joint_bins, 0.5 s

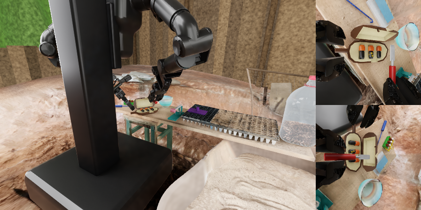R joints 34 -46 26 -132 -7 32 7, 204 -88 117, 42 55 -72, 81 -58 2, 18. L joints 42 24 -30 -125 -4 39 3, 145 57 55, 47 -34 -82, -58 -81 0, 30. Camera -701 -649 447, 82 48 -32, 51 -86 0

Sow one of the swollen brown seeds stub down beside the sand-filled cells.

128 128 128 128 128 128 128 0 127 129 128 128 129 128 129 96
